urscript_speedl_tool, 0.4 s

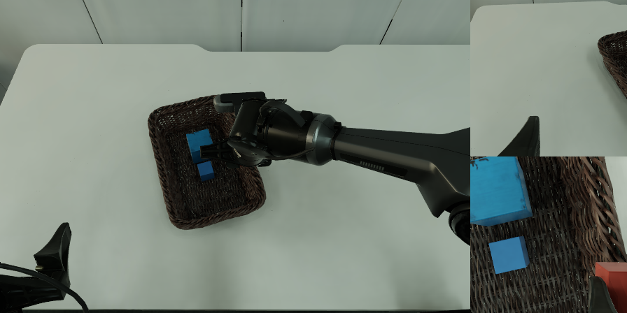R 21 553 311, -2 94 34, 100 0 6, 28. L -254 377 105, -5 50 86, 100 4 4, 100. Camera 672, 0 87 49, 100 0 0

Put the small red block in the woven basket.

speedl(in_tool([-0.056, -0.130, 0.041, 0.13, -0.01, -0.39]), a=5) # right
rq_move(255) # right
speedl(in_tool([0.000, 0.000, 0.000, 0.00, 0.00, 0.00]), a=5) # left
rq_move(0) # left
